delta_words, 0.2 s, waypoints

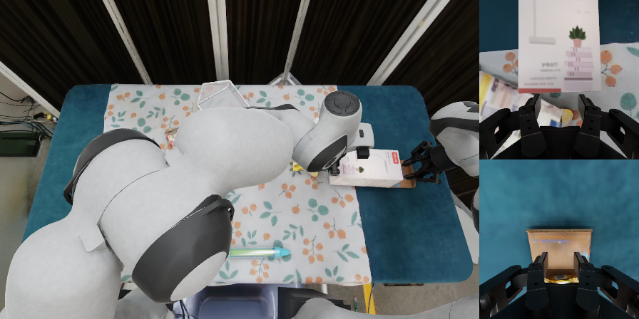R 557 787 281, -23 97 2, -6 0 -100, 36. L 293 755 295, 26 97 -2, -6 0 -100, 50. Camera 834, 1 93 37, 100 -1 0

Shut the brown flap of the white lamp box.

R right 51 down 4 near 3 tipright 3 close 1 L left 1 tipaway 0 open 1
